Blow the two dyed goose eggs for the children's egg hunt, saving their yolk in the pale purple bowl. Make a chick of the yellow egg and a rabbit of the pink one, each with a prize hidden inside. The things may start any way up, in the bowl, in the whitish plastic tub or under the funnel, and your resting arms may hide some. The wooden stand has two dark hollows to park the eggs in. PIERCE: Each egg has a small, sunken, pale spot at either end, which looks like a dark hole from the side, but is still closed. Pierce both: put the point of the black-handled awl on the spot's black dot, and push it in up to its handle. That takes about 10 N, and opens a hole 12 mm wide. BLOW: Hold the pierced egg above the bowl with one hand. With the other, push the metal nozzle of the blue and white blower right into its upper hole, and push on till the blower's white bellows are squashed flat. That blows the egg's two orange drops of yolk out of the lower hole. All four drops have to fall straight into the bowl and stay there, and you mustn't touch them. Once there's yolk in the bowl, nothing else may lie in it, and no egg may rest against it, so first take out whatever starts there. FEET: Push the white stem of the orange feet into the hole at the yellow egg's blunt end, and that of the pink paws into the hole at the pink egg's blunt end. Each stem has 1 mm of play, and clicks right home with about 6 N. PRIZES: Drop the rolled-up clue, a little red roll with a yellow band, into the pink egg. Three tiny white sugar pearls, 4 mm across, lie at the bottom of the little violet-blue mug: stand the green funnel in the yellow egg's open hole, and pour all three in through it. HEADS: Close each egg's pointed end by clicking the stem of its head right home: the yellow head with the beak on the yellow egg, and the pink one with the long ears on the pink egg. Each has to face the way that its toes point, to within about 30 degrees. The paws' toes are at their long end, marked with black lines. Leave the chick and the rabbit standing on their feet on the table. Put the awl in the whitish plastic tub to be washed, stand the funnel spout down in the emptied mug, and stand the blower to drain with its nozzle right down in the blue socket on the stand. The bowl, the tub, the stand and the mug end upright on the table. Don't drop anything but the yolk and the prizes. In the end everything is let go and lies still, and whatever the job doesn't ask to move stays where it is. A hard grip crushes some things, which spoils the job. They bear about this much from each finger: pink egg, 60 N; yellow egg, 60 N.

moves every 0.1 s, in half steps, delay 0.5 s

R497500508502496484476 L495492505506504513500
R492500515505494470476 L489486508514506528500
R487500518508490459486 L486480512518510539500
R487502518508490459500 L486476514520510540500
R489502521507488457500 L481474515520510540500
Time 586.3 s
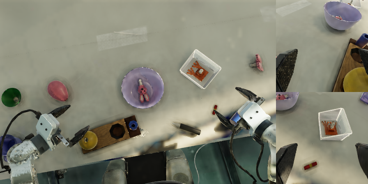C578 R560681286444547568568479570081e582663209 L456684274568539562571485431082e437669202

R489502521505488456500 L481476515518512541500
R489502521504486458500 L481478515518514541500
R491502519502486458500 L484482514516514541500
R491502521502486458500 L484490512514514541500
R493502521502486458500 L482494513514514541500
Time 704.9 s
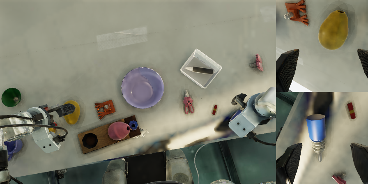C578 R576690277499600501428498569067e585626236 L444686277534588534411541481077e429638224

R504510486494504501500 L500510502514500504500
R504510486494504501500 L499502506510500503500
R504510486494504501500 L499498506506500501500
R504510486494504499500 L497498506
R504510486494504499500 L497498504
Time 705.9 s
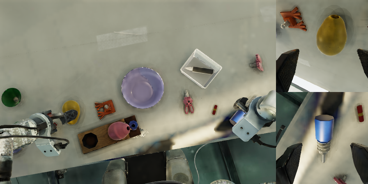C578 R577691276500600500425500567067e585626236 L444690276534585540409540491077e428638220

R502510488
R502510488
R502510488
R502510488
R502508490
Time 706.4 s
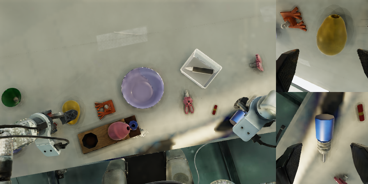C578 R578691276500600500426500567067e585626236 L444690276533586540409540492077e428638220

R499506492
R499506492
R499506492
R499506492
R499506492
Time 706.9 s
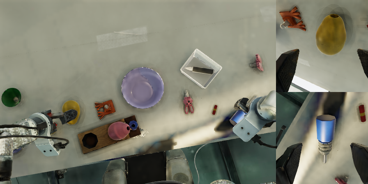C578 R578691275500600499426501567067e585626236 L444690276533586540408539491077e428638220

R499506492
R499506492
R499506492
R499506492
R499504494
R499502496
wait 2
R496524499498500502487 L501518506502506500490
R492546501498500502487 L500536512504512501490
R496554501498500500492 L500542514504510501494
R502548500 L496540512502506502500
R506530501 L499526506
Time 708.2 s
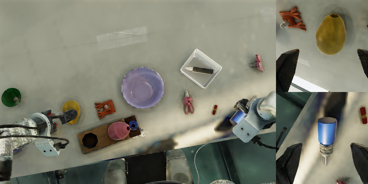C578 R578692274500600498427501568067e585627236 L444690276533586540408539491078e428639221

R506526501 L501522506
R506524501 L503518507
R504526501 L505520505
R506518501 L501514504
R506510501 L501514504
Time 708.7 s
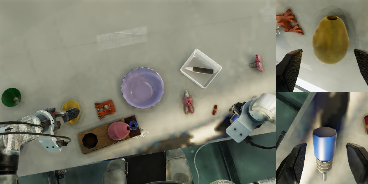C578 R576701274498600496427501568055e585631239 L445696279536585540408540498069e428643223

R506504501 L503516505
R504502501 L503516505
R504502501 L503516507
R504502499 L501510504
R504502499500498498460 L500508500
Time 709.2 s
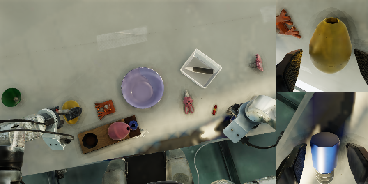C578 R576705274498600496427501568055e585633240 L446700280536584540408540498069e429646225

R502502500500498500460 L501508496
R502502500500498498460 L501508496
R502502498500498498469 L501508494
R502502500500498498468 L501508494
R502502498500498500468 L501508494
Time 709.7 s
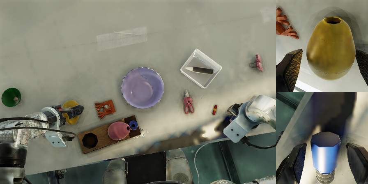C578 R576705274498600496427501568041e585633240 L447701282536584540408540498068e430647226

L499508494498500502460
L501508494498500502460
L499506496498500502460
L499506496498500502460
L499506496498500502460
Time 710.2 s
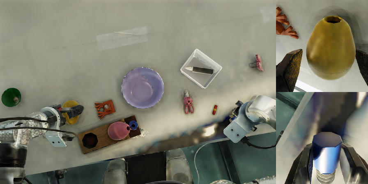C578 R576705274498600496427501568033e585633240 L447701282536584541408540498068e430647226

L499506496
L499506496
L499506496
L501506496
L501506496
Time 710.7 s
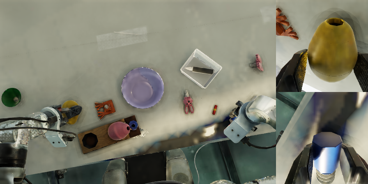C578 R576705274498600497426501568033e585633240 L447702282536584540408540498054e429647226

L501506494
L501506496
L501506496
L499506496
L501506496
L499506496
L501506496
L501506494
L501506496
L501506496
L499506496
L501506496
L501506496
L501506496
L501506494
L501506496
L501506496
L499506496
L501506496
L501506496
L501506496
L501506494
L501506496
L503480496498498500490
L505456497496496497490
R502476500 L518432499496492487490
R502452500 L533420507497490477490
R496432501 L542416506492484471490
R487428504 L545414509489480464490
R477432507503504509490 L549414508486476459490
R466434509506506515490 L550418506484476459490
R450438513508512526490 L552424506482476459490
